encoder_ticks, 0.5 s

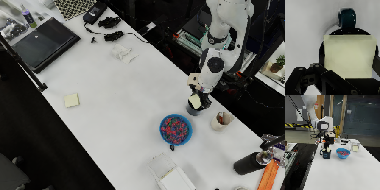R joints 0 8 19 -149 -8 157 50, 412 161 100, 0 0 -100, 39 92 0, 80. Camera 1008 279 1188, -35 -30 -89, -66 75 0
2053,2135,2269,358,1960,3829,2618,80

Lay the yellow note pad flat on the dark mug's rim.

2057,2145,2265,369,1960,3827,2618,64
